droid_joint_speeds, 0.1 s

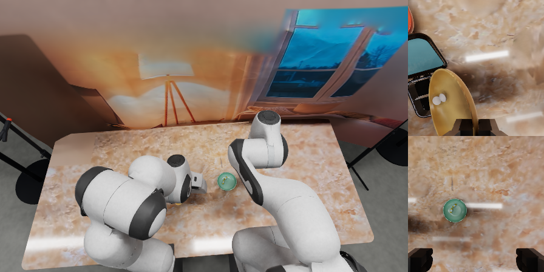R joints 1 -37 -1 -159 0 120 44, 329 -221 315, -2 1 -100, 2 -100 -1, 78. L joints -18 0 -13 -167 -23 161 45, 269 70 94, -14 -7 -99, -14 -99 8, 5. Camera -99 -12 1235, 51 -1 -86, -5 -100 -2

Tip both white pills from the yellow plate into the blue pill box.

[0.00, 0.00, 0.00, 0.00, 0.00, 0.00, 0.00, 0.00, 0.05, -0.10, 0.01, -0.01, -0.76, -0.10, 0.78, 1.00]
